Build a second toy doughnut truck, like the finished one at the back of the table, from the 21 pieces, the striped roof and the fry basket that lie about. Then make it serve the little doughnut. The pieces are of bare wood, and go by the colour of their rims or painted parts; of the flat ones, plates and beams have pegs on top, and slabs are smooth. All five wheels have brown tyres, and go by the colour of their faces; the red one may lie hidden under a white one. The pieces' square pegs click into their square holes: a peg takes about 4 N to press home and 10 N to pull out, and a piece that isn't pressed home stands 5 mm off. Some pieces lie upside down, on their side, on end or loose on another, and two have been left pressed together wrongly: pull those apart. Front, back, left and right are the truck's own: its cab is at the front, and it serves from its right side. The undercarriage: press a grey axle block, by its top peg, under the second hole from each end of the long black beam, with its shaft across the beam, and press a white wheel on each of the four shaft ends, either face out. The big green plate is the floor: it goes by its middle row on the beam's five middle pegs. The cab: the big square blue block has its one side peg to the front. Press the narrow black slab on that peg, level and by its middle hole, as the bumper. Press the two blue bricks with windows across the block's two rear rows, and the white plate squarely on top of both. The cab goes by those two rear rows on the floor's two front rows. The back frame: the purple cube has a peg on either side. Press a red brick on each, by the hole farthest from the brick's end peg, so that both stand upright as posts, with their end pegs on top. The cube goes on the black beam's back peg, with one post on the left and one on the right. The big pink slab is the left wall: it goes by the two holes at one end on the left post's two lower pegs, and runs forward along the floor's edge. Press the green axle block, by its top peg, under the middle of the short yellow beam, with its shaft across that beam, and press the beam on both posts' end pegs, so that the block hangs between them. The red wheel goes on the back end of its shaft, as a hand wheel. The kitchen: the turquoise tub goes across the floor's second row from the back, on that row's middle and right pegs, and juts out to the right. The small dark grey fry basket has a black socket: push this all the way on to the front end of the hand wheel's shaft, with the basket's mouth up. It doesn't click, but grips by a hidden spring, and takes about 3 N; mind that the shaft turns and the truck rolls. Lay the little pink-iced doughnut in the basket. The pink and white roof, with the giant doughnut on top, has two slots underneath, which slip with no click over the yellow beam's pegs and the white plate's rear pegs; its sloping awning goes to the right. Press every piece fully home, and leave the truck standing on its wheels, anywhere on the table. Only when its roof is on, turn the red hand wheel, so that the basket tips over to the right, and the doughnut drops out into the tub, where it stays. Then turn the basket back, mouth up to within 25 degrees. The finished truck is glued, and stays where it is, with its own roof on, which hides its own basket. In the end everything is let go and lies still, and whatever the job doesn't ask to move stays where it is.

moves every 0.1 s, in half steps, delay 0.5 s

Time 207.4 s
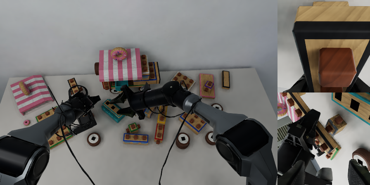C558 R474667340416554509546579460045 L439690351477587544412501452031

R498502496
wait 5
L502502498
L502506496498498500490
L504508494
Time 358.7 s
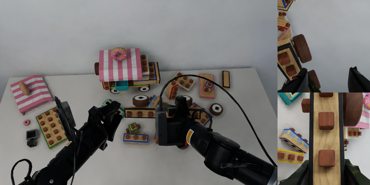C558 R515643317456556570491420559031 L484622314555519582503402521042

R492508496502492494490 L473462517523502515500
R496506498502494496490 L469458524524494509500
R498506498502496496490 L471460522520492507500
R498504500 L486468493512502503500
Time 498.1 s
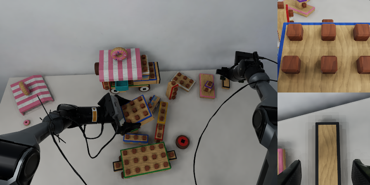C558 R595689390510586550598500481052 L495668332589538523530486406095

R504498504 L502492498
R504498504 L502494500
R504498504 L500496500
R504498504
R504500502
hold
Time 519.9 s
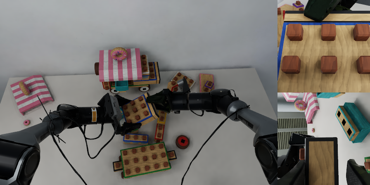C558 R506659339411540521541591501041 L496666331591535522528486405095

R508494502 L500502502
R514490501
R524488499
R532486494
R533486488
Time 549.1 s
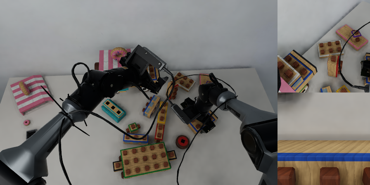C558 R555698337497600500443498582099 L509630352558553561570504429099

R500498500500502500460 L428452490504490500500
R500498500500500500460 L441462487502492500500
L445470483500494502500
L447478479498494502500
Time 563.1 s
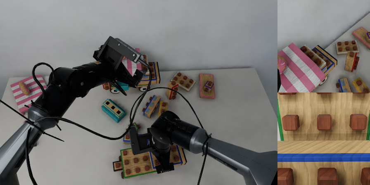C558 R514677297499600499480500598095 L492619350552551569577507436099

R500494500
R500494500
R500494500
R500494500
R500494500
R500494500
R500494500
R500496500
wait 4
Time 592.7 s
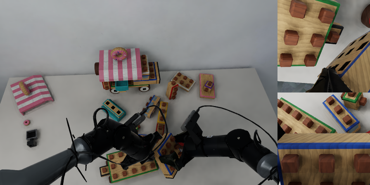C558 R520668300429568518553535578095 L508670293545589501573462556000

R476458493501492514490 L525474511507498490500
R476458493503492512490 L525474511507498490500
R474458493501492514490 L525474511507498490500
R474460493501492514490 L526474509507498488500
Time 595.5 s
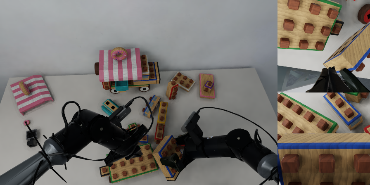C558 R521670298430570515553536576095 L498658293546589501572462557000

R493480510506500504490 L500496502
R493480510504500504490
R493480510506500504490
R494480508504500504490
R494482508
R494482508504500504490
R494482506504500504490
R494484506
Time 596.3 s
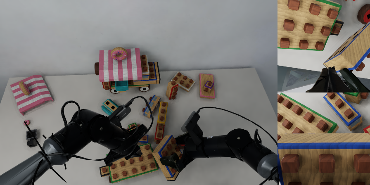C558 R521669298430570516553536576095 L498657293546589501573462557000

R494484506
R494484506
R494484506
R494484506
R494484506
R496488504
R496494502
R498496498
R498496498
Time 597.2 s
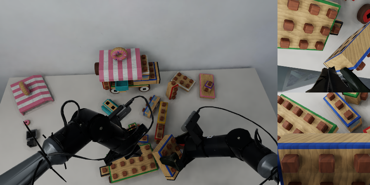C558 R521669299430569516553536576095 L498657293546589501573462557000

R508506506496498494490
R517514515491498485490
R536530530483500475490
R554544539478502465490
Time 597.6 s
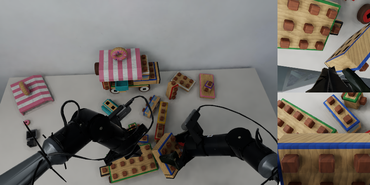C558 R521668299429569517553536577095 L498657293546589501573462557000

R545536528481502473490
R551536529482504471490
R558538531482504469490
R554534531484504471490
R562534533484508469490
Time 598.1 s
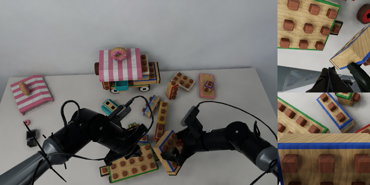C558 R524670304437576514556534575095 L498657293546589501573462557000

R570534536484510467490
R566530532486508469490
R572530534488510467490
R576530534488512465490
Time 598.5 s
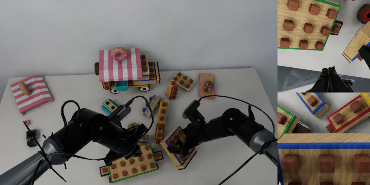C558 R532675311451587508564530571095 L498657293546589501573462557000

R572526532490512467490
R578526534490514467490
R582524536492514466490
R578522532492514468490
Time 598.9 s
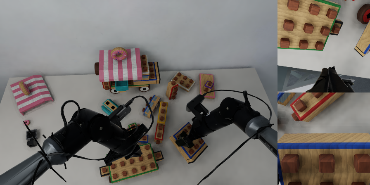C558 R540679316464593505570524567095 L498657293546589501573462557000

R580524532494514468490
R582528532494514468490
R565538525495512474490
R547546515495508482490
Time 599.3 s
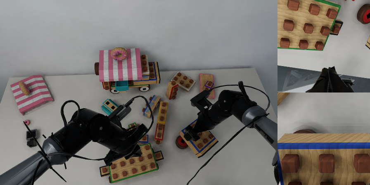C558 R550682323480598503578514561095 L498657293546589501573462557000

R530542506497504490490
R520534505500502494490
R514526503
R514524499
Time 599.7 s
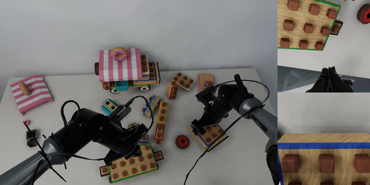C558 R561686328495600501583503555095 L498657293546589501573462557000

R514520497
R512516497
R512512497
R512512497
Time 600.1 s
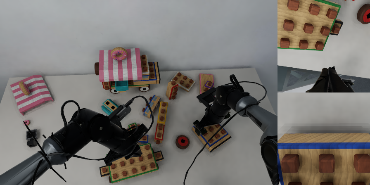C558 R563691329498600500584501554095 L498657293546589501573462557000

R512512497498500496514
R512512497498500496505
R512510497
R512510497
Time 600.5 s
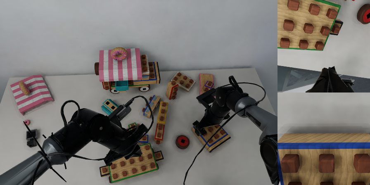C558 R563692329498600501584501554095 L498657293546589501573462557000

R512510497
R512510497
R512504497
R512496497
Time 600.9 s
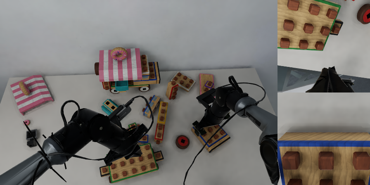C558 R563692329498600501584501554098 L498657293546589501573462557000

R508482496
R508470496
R508462498
R506462498
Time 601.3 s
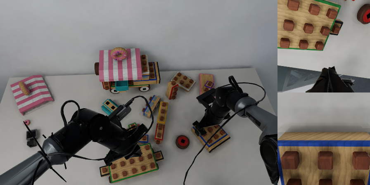C558 R563692329499600501584501554099 L498657293546589501573462557000

R506470498
R506478496
R506486496
R506490496
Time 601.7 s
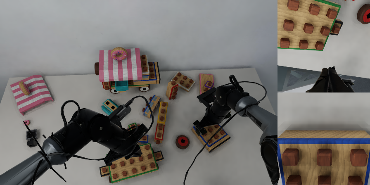C558 R564689330499600501584500554099 L498657293546589501573462557000

R504492498
R504494498
R504494498
R504494498
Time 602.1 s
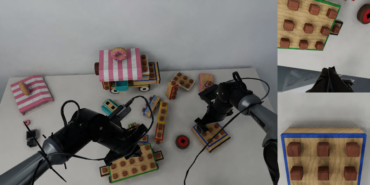C558 R564686330499600501584500554099 L498657293546589501573462557000

R504494498
R504494498
R504494496
R504494498
R504496498
R504496498
R504496498
R504496498
R504496498
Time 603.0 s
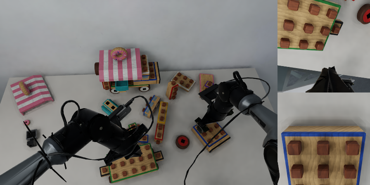C558 R564685330499600501584500554099 L498657293546589501573462557000

hold
hold
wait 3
R496488496504498506500
R490476493507496512500
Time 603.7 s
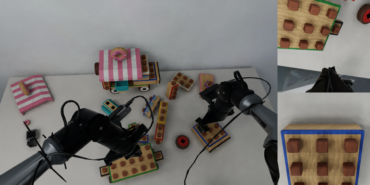C558 R564685329500600500584500554099 L498657293546589501573462557000

R478474491513492525500
R465482486516488535500
R458494492522488537500
R456498504530488538500
R465498514536492534500
R473496519540496530500
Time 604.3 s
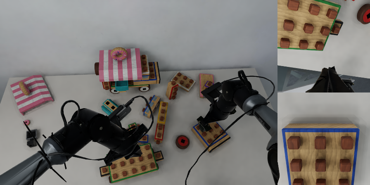C558 R564681329495600504583502555099 L498657293546589501573462557000

R493494522545504522500
R509494523547510517500
R528514509536514506500
R536532496522516499500
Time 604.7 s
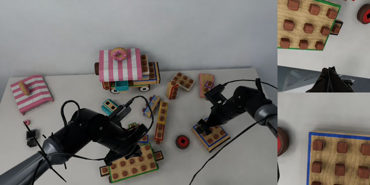C558 R558679327474595516578511561099 L498657293546589501573462557000

R537540488512516495500
R533536488506514494500
R524532491502512494500
R518530493500510496500
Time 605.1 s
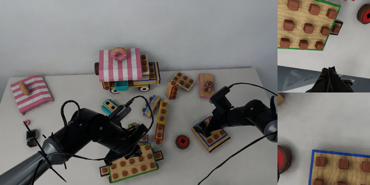C558 R559680329465585539580505560099 L498657293546589501573462557000

R514530493500508496500
R510530493498506496500
R510530493496506498500
R506530496496504498500
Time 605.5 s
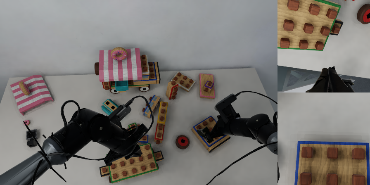C558 R563684327470585544584501555099 L498657293546589501573462557000

R502530498
R502528500
R500522498
R500518496
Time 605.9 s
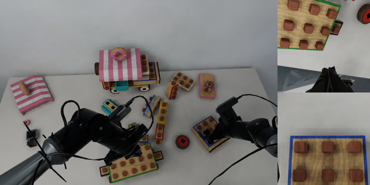C558 R564687327472585545585500553099 L498657293546589501573462557000

R500516494
R500516494
R500516492
R500516492
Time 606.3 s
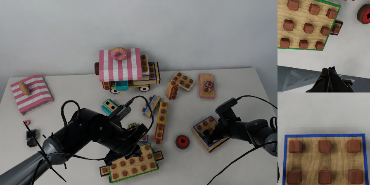C558 R565689328472585545585500552099 L498657293546589501573462557000

R500516492
R500514494
R500514494
R500514494
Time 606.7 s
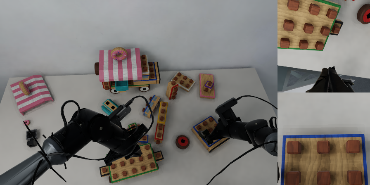C558 R565689328472585545585500552099 L498657293546589501573462557000

R500514494
R500514494
R500512494
R498512494
R498510494
R498510494
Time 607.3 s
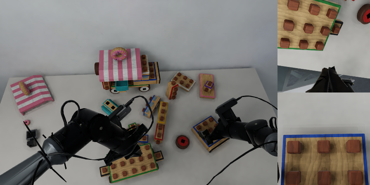C558 R565689328472585545585500552099 L498657293546589501573462557000

R500510496
R498510496
R498510496
R498508496
R500508496
R500508496
R500508496
R498508496
R498508496
R502502492
R505494490
R507482484
R511468479
R511468477494496508500
R507472474487492513500
R501486484489490513500
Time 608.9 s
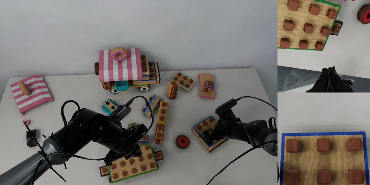C558 R565690327473585545585500552099 L498657293546589501573462557000

R496494496491492512500
R494504502496496508500
R494510506
R490512503500498502500
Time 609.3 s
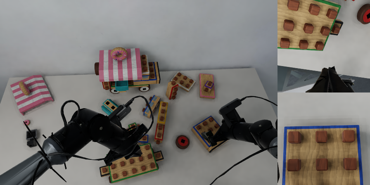C558 R567686324471586542585503553099 L498657293546589501573462557000

R488508503502500500500
R490512505504504494500
R492516508507508488500
R496518508507508490500
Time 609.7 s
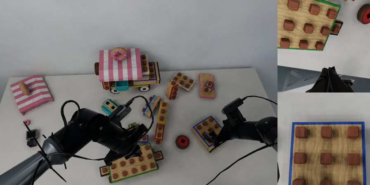C558 R567686324466586538583508555099 L498657293546589501573462557000

R497518510504508494500
R495516510502506498500
R496518508
R494520506
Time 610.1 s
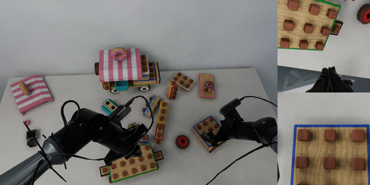C558 R565687324468586540583505556099 L498657293546589501573462557000

R494522506
R494522506
R494522506
R496520506500500498500
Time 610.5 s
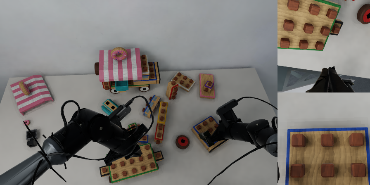C558 R565689326471586543585502552099 L498657293546589501573462557000

R496520506
R496520506
R494520506
R494520506500500498500
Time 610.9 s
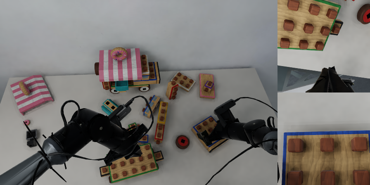C558 R564692327471586543585502552099 L498657293546589501573462557000

R494518506
R496516506
R498516504
R498512504
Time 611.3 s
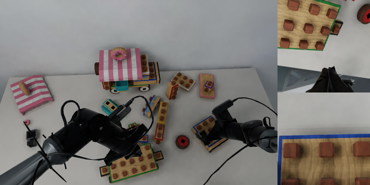C558 R563695328472586543585502552099 L498657293546589501573462557000

R498510502
R498506502
R498504502
R498504500
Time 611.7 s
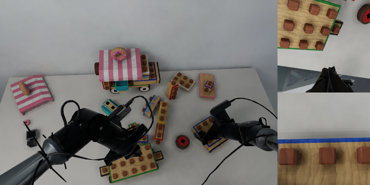C558 R562697329472586543585501552099 L498657293546589501573462557000

R498504500
hold
hold
hold
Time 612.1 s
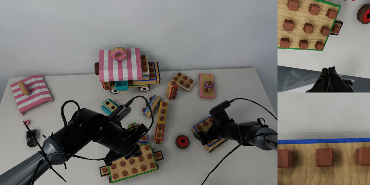C558 R563698330473586544586501552099 L498657293546589501573462557000

hold
hold
hold
hold
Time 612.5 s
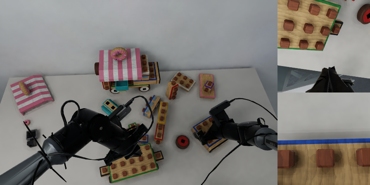C558 R563698330473586544586500552099 L498657293546589501573462557000

hold
R500500500502502500460 L486492507504498500500
R500500500502502500460 L473484515508496498500
R500500500500500500460 L451472523514492499500
R500500498500500500460 L434464527518490499500
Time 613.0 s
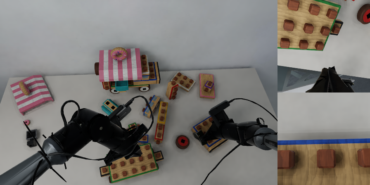C558 R562698330473586544585500552099 L498657293546589501573462557000

R500500498500500500460 L441472519516490501500
L435472515516490501500
L429470512518490501500
L446480507514492501500
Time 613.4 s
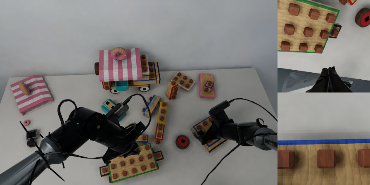C558 R562698330473586544586500551096 L495655296547588505571459557000

R502492496498500500490 L452482503512494503500
R502484494 L454486504512494503500
R490460497498496500490 L456486504512494503500
R476436505502490502490 L462488500510494503500
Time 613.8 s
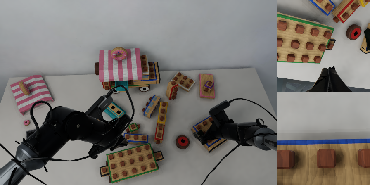C558 R562698330473586544586500551096 L485649300547587517567453557000

R449428511506478506490 L476494497506496502500
R429432512510468509490 L486500495
R427444510508470508490 L492504496
R426446506508468508490 L496504496
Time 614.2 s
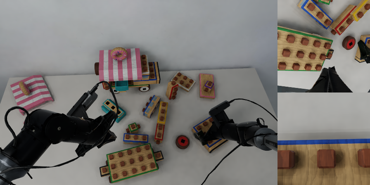C558 R563697329474587543586500551096 L478645302545585526564449557000

R424442504510466507490 L496504496
R430444500510468507490 L496504496
R428442496510468507490 L496502494
R426440492508466506490 L496502494
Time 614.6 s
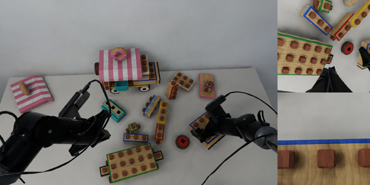C558 R553688330465585540577501564096 L475644303544585529564448556000

R434444490508470506490 L496504496
R433444484508468504490 L496504494
R429444478508464504490 L496504494
R437448479508468504490 L496504496
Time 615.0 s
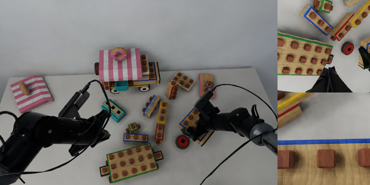C558 R542682330456582536564500577096 L475644303544585529564448556000

R437452471506466502490 L496502496
R434454462506464502490 L496502496
R444460467504468500490 L498502496
R442466461502466500490 L498502496
